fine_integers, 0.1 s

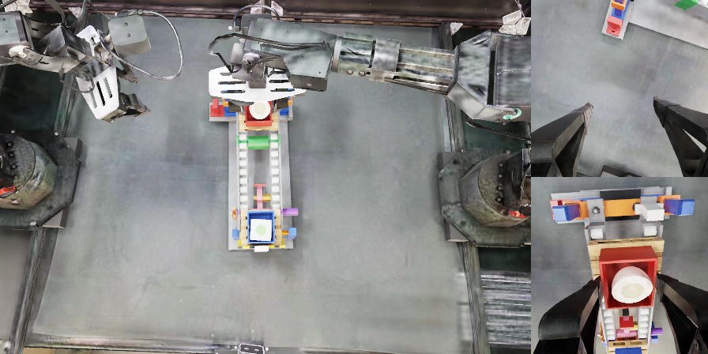R 114 5 151, 11 1 -99, 7 -100 0, 48. L 117 212 181, 17 -39 -90, -91 -41 1, 61. Camera -209 -11 784, 29 0 -96, 3 -100 1
11354,461,15135,-31315,-1059,-1784,4808,11708,21184,18068,23955,-15389,5258,6105

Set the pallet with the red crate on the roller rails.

11577,474,14784,-31387,-970,-1811,297,11893,21368,17403,24123,-15388,5102,6226
